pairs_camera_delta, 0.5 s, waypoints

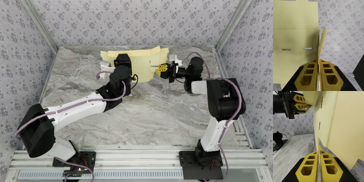R 107 -106 824, -99 -13 9, 16 -83 53, 1. L -57 -157 715, -4 -85 53, -3 -52 -85, 1. Camera 855, -1 -50 -86

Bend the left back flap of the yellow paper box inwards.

R: position x=+1 y=+30 z=+18 rotation rx=-29.0 ry=+1.6 rz=+0.2 grip=-1 | L: position x=+5 y=+28 z=+23 rotation rx=-0.9 ry=-1.5 rz=+1.2 grip=-1
